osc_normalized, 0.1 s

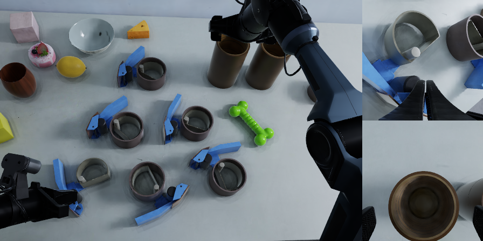R 515 -187 183, 48 -1 -88, -2 -100 0, 99. L 156 183 67, 34 -62 -70, -29 -78 55, 2. Camera 8 5 704, 46 -8 -88, -2 -100 9

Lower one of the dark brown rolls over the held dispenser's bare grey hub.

[0.016, 0.003, -0.058, 0.000, 0.000, 0.000, -1.00, 0.000, 0.000, 0.000, 0.000, 0.000, 0.000, 0.97]
